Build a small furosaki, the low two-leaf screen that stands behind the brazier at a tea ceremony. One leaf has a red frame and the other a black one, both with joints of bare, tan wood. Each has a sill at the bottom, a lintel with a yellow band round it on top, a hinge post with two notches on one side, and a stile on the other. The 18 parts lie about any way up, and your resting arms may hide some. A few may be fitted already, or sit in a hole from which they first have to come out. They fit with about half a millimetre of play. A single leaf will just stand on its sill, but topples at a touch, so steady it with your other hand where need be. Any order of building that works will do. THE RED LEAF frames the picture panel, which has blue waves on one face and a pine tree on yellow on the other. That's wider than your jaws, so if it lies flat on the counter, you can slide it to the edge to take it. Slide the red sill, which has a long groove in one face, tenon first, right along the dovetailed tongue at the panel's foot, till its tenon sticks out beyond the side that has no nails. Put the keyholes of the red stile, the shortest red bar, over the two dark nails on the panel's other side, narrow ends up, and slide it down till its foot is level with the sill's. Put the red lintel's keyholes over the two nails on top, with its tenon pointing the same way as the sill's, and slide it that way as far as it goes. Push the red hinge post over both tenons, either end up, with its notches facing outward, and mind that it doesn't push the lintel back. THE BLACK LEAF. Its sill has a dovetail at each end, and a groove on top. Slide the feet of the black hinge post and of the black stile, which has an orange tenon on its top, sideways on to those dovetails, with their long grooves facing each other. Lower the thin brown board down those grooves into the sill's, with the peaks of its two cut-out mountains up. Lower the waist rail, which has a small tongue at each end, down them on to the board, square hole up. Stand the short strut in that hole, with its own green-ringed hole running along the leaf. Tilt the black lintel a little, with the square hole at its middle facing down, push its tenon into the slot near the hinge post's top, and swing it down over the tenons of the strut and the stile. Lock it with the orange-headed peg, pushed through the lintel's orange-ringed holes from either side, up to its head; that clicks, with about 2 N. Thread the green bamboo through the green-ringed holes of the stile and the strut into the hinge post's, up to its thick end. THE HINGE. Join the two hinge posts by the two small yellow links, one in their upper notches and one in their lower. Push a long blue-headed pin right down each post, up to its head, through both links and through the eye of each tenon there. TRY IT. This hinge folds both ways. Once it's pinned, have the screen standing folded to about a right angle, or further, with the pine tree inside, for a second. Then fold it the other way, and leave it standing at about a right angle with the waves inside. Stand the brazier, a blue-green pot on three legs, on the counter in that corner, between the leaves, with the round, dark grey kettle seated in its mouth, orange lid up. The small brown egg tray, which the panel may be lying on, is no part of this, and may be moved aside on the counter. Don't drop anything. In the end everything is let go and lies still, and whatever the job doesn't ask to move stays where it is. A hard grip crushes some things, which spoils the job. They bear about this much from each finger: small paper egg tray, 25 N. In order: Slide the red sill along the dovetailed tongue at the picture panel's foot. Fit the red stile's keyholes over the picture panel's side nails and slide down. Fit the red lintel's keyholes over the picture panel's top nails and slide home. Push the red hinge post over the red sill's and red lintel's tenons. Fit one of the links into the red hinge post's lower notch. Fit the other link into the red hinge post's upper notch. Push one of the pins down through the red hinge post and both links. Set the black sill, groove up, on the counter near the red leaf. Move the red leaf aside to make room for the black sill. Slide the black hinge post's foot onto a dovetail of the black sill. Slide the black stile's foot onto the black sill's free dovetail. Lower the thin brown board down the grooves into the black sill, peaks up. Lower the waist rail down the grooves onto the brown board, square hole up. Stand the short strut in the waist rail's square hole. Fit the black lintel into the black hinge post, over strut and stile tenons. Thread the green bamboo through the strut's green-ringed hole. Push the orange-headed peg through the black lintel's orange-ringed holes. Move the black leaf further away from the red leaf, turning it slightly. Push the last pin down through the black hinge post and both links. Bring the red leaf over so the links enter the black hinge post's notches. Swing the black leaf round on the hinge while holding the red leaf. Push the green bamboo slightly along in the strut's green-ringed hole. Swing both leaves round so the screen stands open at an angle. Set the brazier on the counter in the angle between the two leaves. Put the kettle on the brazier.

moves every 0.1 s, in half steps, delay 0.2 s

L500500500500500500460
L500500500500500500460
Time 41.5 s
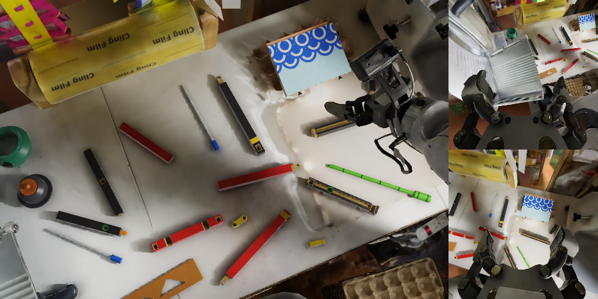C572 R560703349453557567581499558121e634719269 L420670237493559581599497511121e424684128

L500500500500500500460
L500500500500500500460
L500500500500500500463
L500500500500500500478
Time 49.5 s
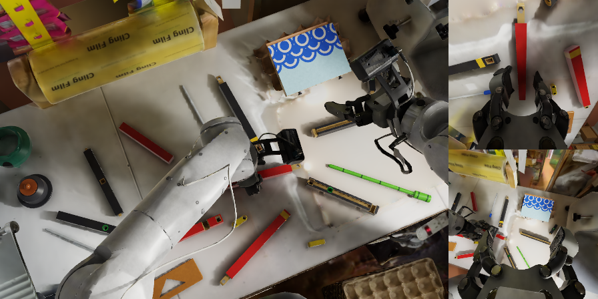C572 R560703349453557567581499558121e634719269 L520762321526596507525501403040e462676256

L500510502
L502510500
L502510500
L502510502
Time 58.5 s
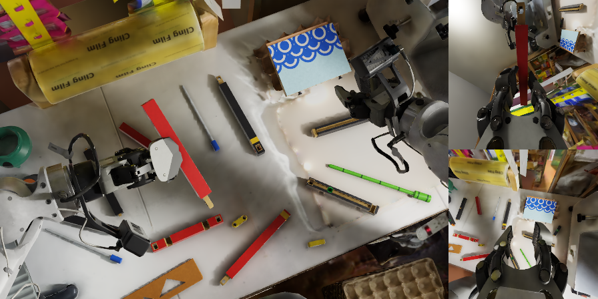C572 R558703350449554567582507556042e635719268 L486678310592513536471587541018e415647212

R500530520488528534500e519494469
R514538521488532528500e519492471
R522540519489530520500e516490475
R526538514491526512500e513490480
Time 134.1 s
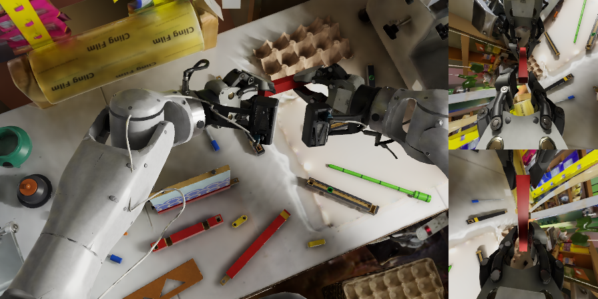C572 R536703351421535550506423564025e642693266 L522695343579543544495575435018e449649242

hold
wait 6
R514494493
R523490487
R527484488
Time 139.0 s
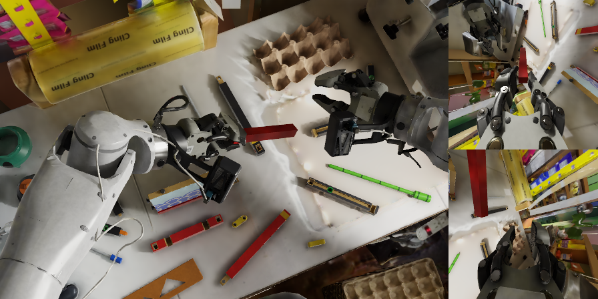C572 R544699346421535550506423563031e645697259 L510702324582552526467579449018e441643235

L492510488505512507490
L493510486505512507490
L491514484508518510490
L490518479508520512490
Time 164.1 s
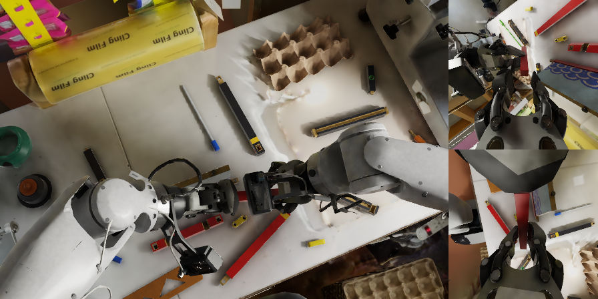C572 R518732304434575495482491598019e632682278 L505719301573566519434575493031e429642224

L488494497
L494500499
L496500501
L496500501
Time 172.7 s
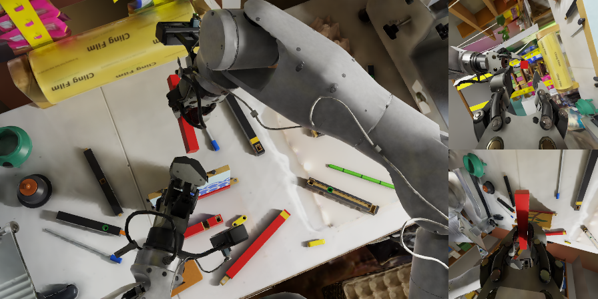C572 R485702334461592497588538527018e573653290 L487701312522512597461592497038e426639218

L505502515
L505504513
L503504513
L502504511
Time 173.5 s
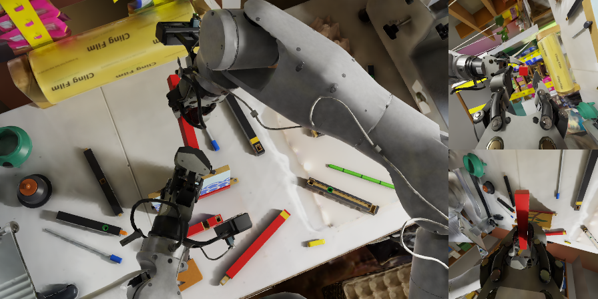C572 R485702334461592497588538527018e573653290 L489702317522513597460592497038e428640222

L500502510
L502502511
L502502511
L502502509
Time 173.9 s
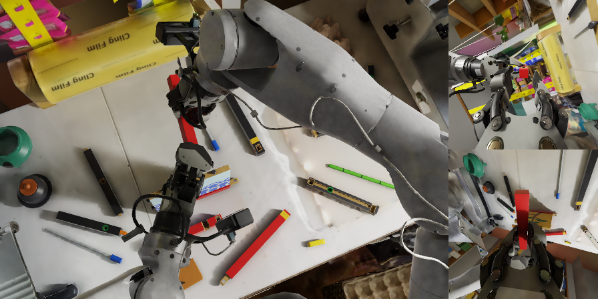C572 R485702334461592497588538527018e573653290 L489702319521512597460592497038e429641223

L502502509
L502502509
L502502509
L501502504500500500469
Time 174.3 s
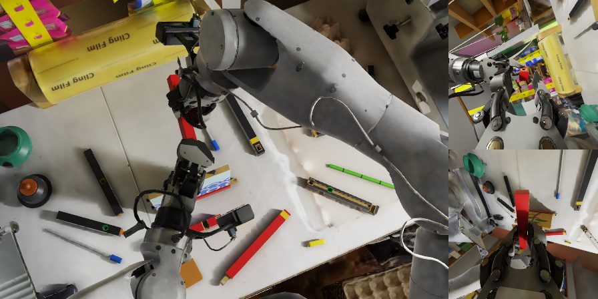C572 R485702334461592497588538527019e573653290 L490702321521512597460592497038e430641224

L502502502500500500469
L500500500500500500481
L500498500500500500489
L500498500500500500489
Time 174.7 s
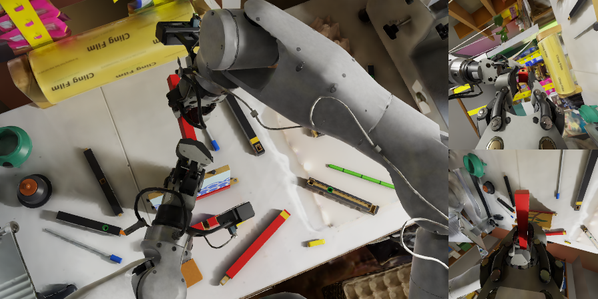C572 R485702334461592497588538527019e573653290 L490702321521513597460592497019e430641225

L502500500500500500489
L500500500
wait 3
R500500500500500500514
R500500500500500500514
R500500500500500500511
hold
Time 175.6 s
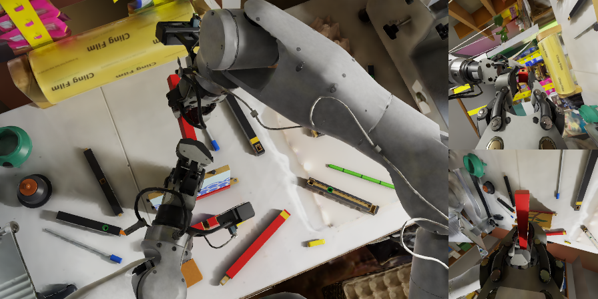C572 R485702334461592497588538527025e573653290 L490702321521513597460592497019e430641225

hold
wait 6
R508482502
R516464501
R521452505
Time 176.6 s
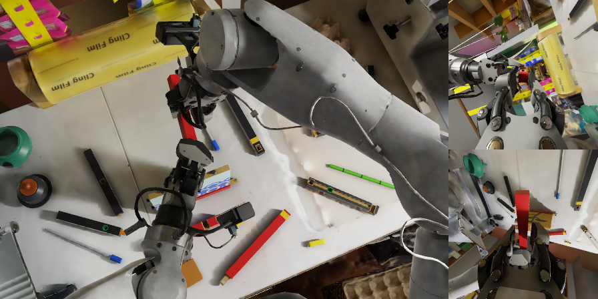C572 R486701334461592496588538527031e573653290 L490702321521513597460592497019e430641225

R521454507
R513472507
R505492503
hold
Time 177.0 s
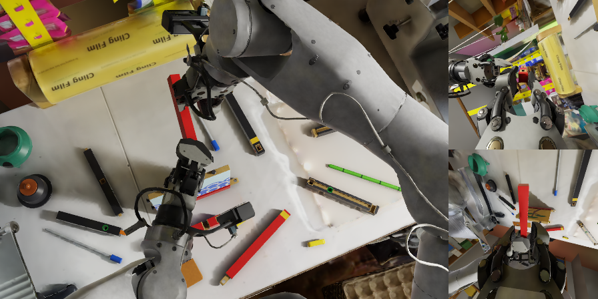C572 R489693335461592496588539527031e574650288 L490702321521513597460592497019e430641225

Re497492493
Re497492493
R503500503
hold
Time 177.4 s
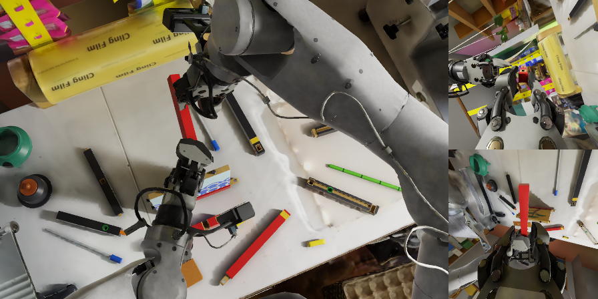C572 R489693335461592496588539527031e574649288 L490702321521513597460592497019e430641225

hold
hold
hold
hold
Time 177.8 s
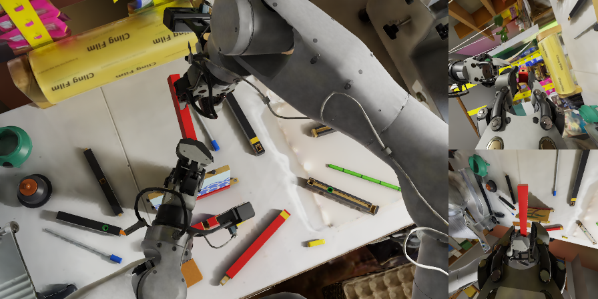C572 R489693335461592497588538527031e573649287 L490702321521513597460592497019e430641225

hold
L491500494493498494490
L480502487486496491490
L477496485484496490490
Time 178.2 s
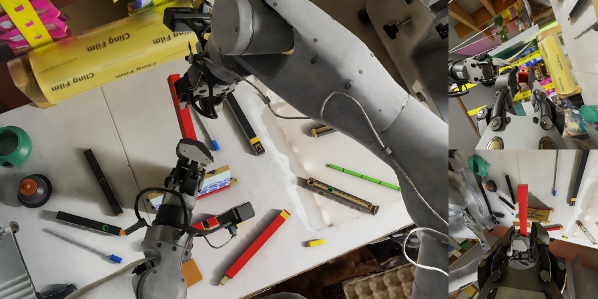C572 R489693335461592497588538527031e573649287 L489703321521514597461592496019e429641224

L482494488486498491490
L482492488488496491490
L478496487484496490490
L479496485482496488490
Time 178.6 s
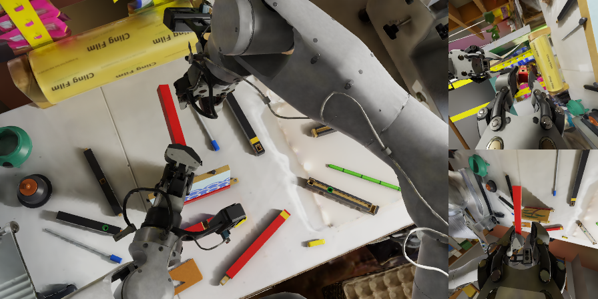C572 R489693335461592497588538527031e573649287 L485704318519524595467593483019e424641218

L482492490488496489490
L484494488488496491490
L479496485484496490490
L477492485484496488490
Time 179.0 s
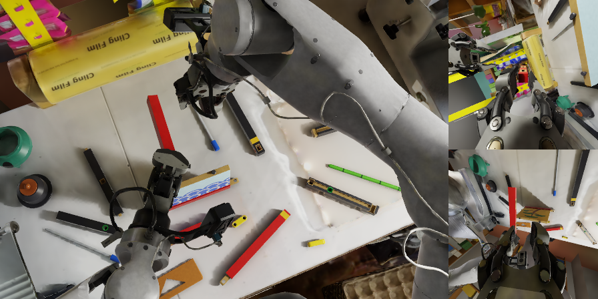C572 R489693335461592497588538527031e573649287 L480704316518534592474592471019e419641211

L482492490488496491490
L481492492488496491490
L478494489486494491490
L474492488484494490490
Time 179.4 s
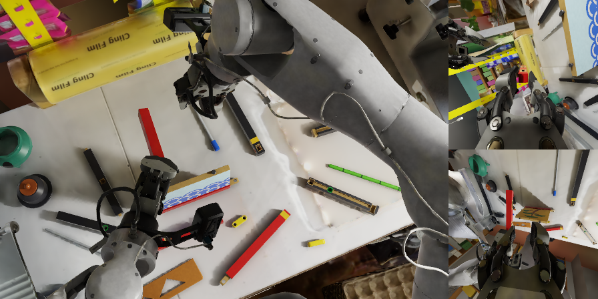C572 R489693335461592497588538527031e573649287 L476705312519544588481589459019e416642205

L482492490488496491490
L479490491490494490490
L478496487484496490490
L474494488484496490490
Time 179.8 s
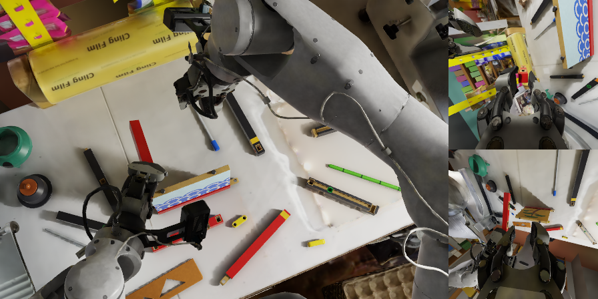C572 R489693335461592497588538527031e573649287 L472704310519553583489585448019e413643200

L477494493488494491490
L477496491486494491490
L476498489484494490490
L474496490484494488490
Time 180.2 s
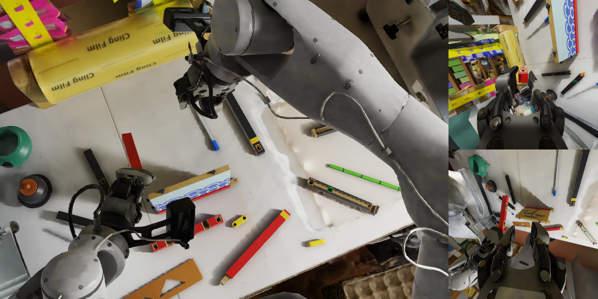C572 R489693335461592497588538527031e573649287 L467705307520561576496578438019e412644196

L481498492488496491490
L481504494484494490490
L482512490478492487490
L483510494482494488490
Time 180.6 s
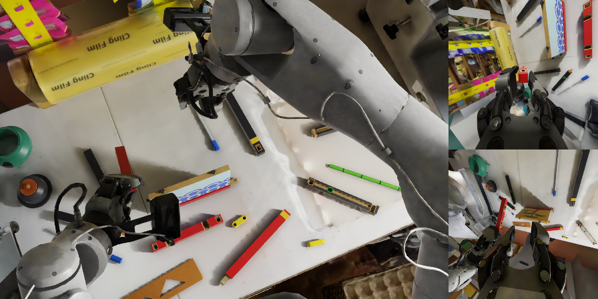C572 R489693335461592497588538527031e573649287 L463705304523569569503570429019e411645194

L490518498482494490490
L494526499480494489490
L494532499480494489490
L496522501487496493490
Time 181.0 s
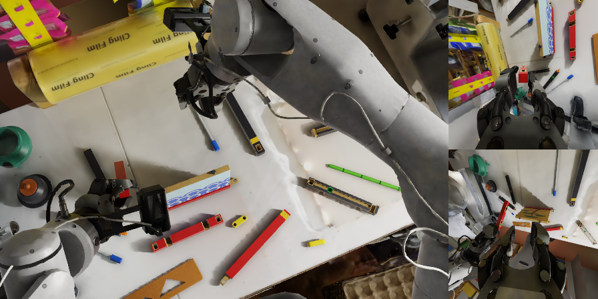C572 R489693335461592497588538527031e573649287 L461708302526576560512559420019e411645195

L498522502487496493490
L502526500482496490490
L500532500480494489490
L500526502485496493490
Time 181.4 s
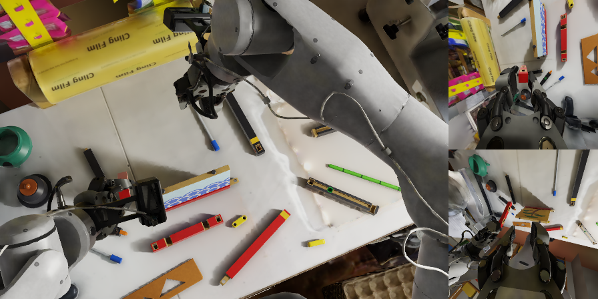C572 R489693335461592497588538527031e573649287 L460713302530581551518548414019e412644199

L498528502485496493490
L500528500482496490490
L500530500481496492490
L500526502485494493490
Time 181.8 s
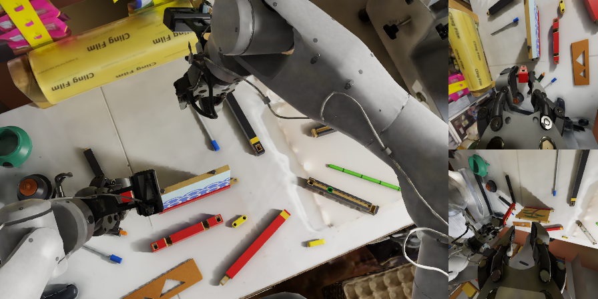C572 R489693335461592497588538527031e573649287 L460717302533584544523538410019e413645203

L500524500487496493490
L498524500487496493490
L500522502487496493490
L500520500489498495490
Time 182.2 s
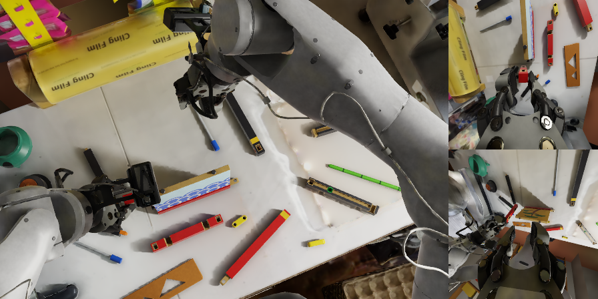C572 R489693335461592497588538527031e573649287 L461723302538586534528524407019e414645209

L500516500491498496490
L500516500491498496490
L498514502493498496490
L500512502495498497490
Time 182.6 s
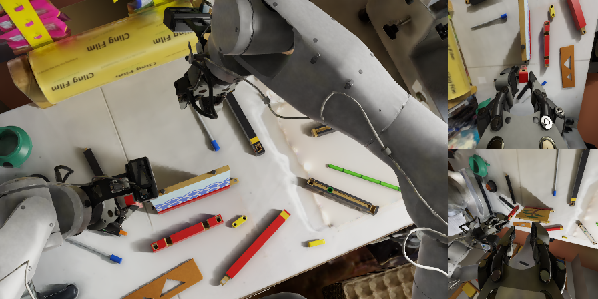C572 R489693335461592497588538527031e573649287 L461726301541587528531516406019e415646212

L500510500495498497490
L502512498493498496490
L500512500492498498490
L500512500494498499490
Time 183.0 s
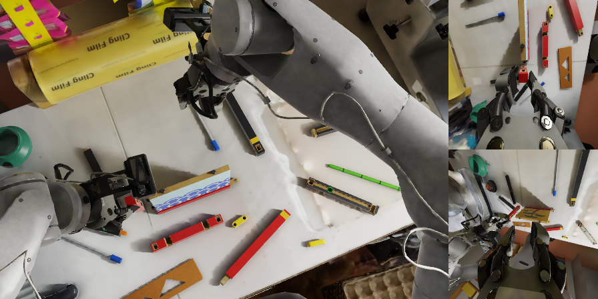C572 R489693335461592497588538527031e573649287 L461728301543587525532511406019e416647214

L500512500495498497490
L500512500493498496490
L500512502493498496490
L498512502494498499490
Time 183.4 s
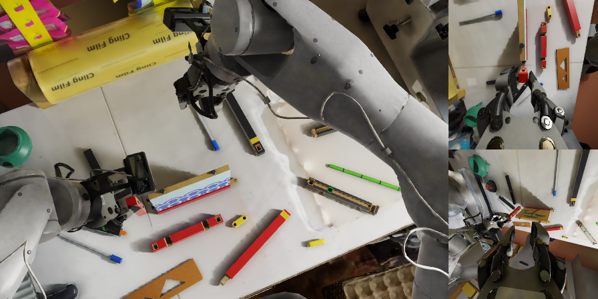C572 R489693335461592497588538527031e573649287 L461730301545587522534506406019e416648216

L498512500494498499490
L500512498493500496490
L500510500e494514507
L500506502e493512503
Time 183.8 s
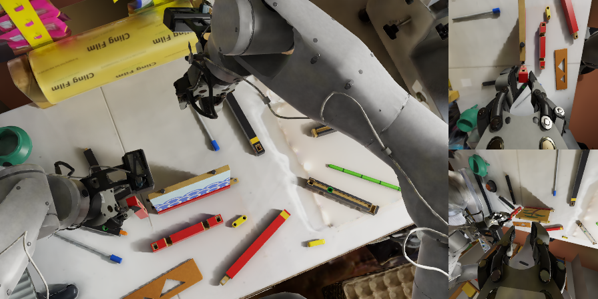C572 R489693335461592497588538527031e573649287 L461732301546587519535501406019e417648218

hold
hold
hold
hold
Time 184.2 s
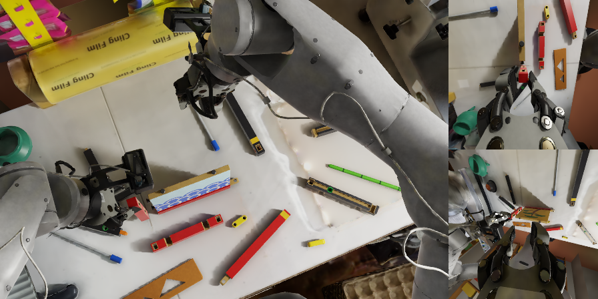C572 R489693335461592497588538527031e574649287 L461733301547587517535500406019e416650219

R509516496507486506500
R518532492514472509500
R527538490514468511500
R527536488514468511500
R527536488514470511500
R527536490514470511500
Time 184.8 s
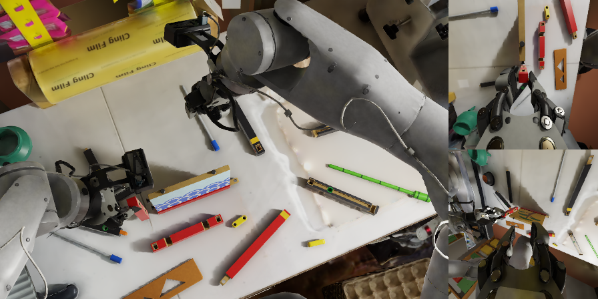C572 R493699333456590498579540547031e583651289 L461733301547587517535500406019e416650219

R527536490515468514500
R527538490515468514500
R527540488514470511500
R527540490514470511500
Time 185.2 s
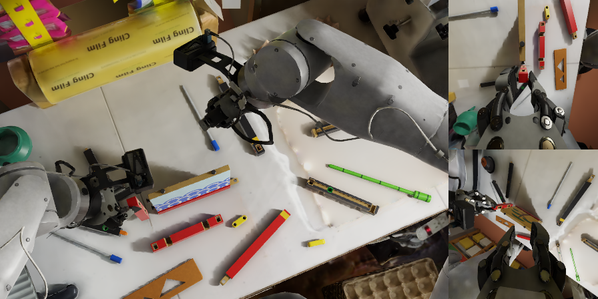C572 R497706331449586497561538569031e595655290 L461733301547587517535500406019e416650219

R527542490514470511500
R529542490514470509500
R527542490514470509500
R526542491514470511500
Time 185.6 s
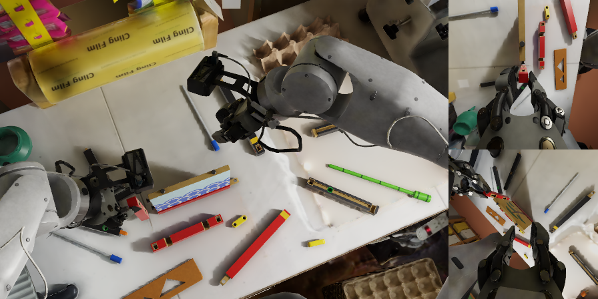C572 R502714329443582495539533586031e604660290 L461733301547587517535500406019e416650219

R527542490514470511500
R529542490514470511500
R527542490514470511500
R526542491514470511500
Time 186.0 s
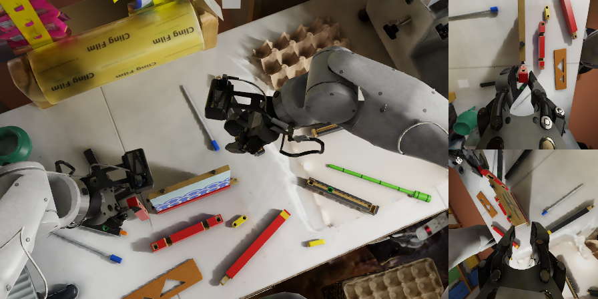C572 R507722327438578490515524596031e610666290 L461733301547587517535500406019e416650219

R527542490514470511500
R527542490514470509500
R525542489514470511500
R521542488514470511500
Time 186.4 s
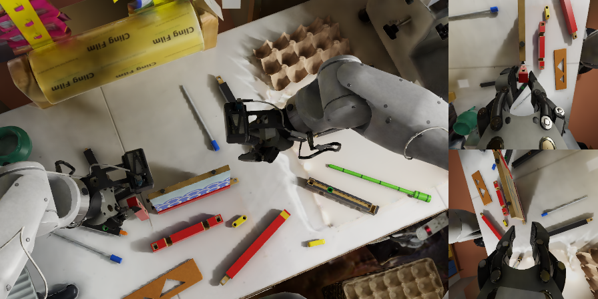C572 R512730325435574484490512599031e615672289 L461733301547587517535500406019e416650219

R509548488510476508500
R495544487507484506500
R490538488505488505500
R486528489502494502500
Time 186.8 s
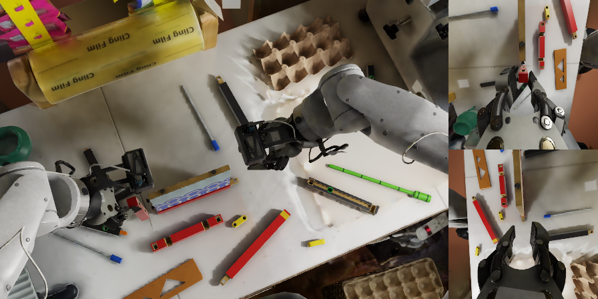C572 R514739323434572479470501595031e617678290 L461733301547587517535500406019e416650219

R486522491
R485516493
R487514495
R489512495
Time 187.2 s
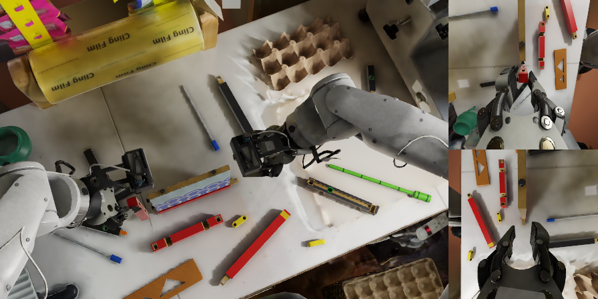C572 R512744321434571477466499594031e616681291 L461733301547587517535500406019e416650219

R491510496
R490510498
R490510498
R492508498
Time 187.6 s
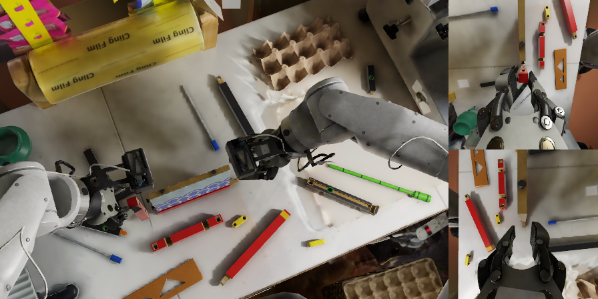C572 R510746320434571477466499594031e615682292 L461733301547587517535500406019e416650219

R496502501
R498500502
hold
hold
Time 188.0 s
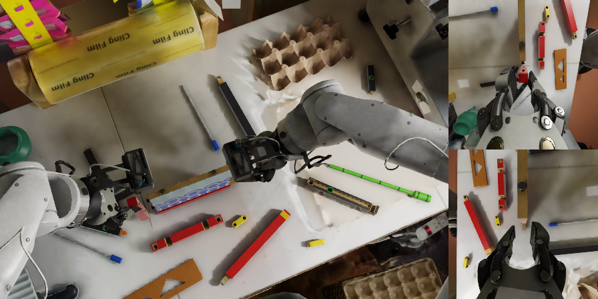C572 R509747320434571477466499594031e614682293 L461733301547587517535500406019e416650219

R490510498
R480520496500498502500
R479524491
R485520495
R491512496
R492508498
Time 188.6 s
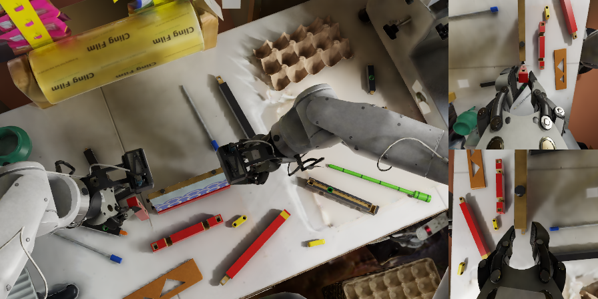C572 R506751319433571476465499594031e612684294 L461733301547587517535500406019e416650219

R490508498
R491510496
R491510496
R491510496
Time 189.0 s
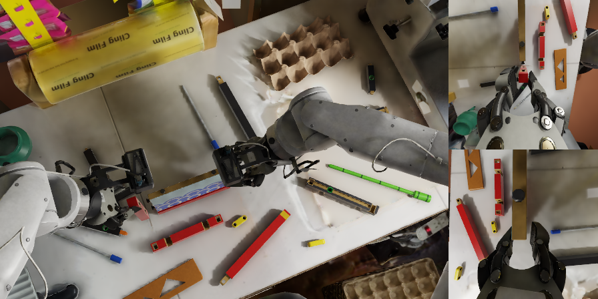C572 R504753318433571476465499594031e610684295 L461733301547587517535500406019e416650219

R493508496
R496504499502500500468
R498502500502500500468
R500500498500500500481
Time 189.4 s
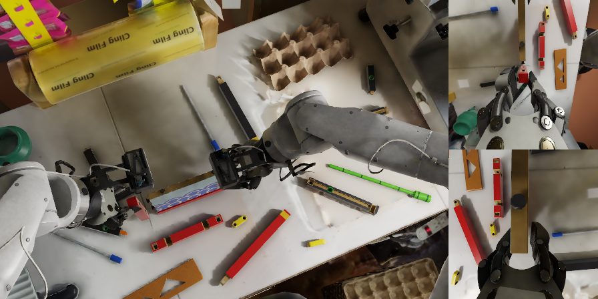C572 R502754318434571476465499594025e609685296 L461733301547587517535500406019e416650219

R500500500500500500488
R500500500500500500488
R500500500500500500488
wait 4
L504500501
L506500501500498500490
L510500502
L510500502
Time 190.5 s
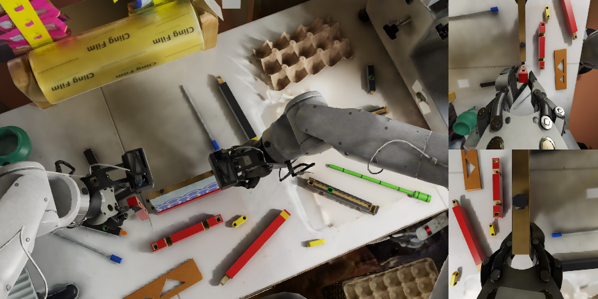C572 R502754318433571477465498594013e609685296 L461733302547586518536500407019e416650219

L510498502500500502490
L509498504
L507498504
L504500501e494506499
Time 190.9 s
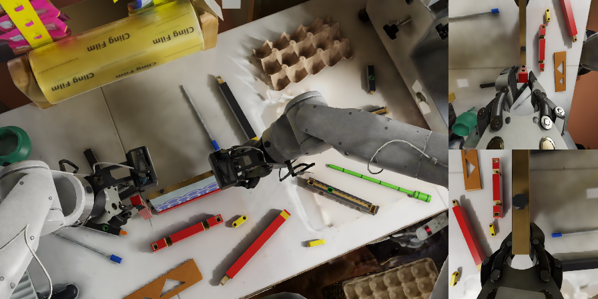C572 R502754318433571477465498594013e609685296 L463733302547587518536499407019e417650220

Le493506496
hold
hold
hold
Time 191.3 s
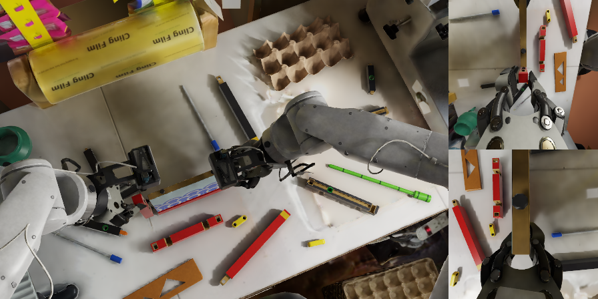C572 R502754318433571477465498594013e609685296 L463733303546587518536500407019e417650220

L502500498
L502498498502498500490
L504498499502498498490
L506498501
L507498504501500496490
L509500504501500494490
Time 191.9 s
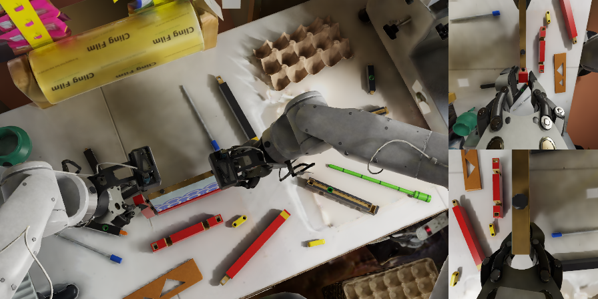C572 R502754318433571477465498594013e609685296 L464733302547586519537500407019e417650220

L508500502e488514499
L506500501503500497490
L509500504
L511500505501500494490
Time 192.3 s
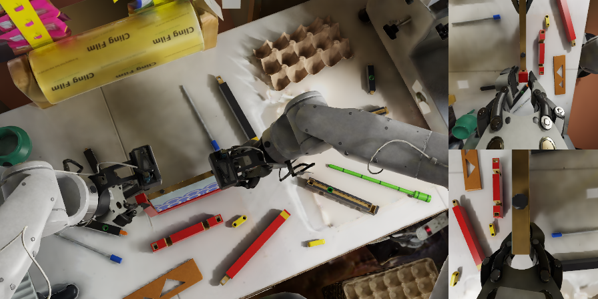C572 R502754318433571477465498594013e609685296 L465732303549585519537500407019e416652220

L510498502
L504500499
L504498501
L504498501
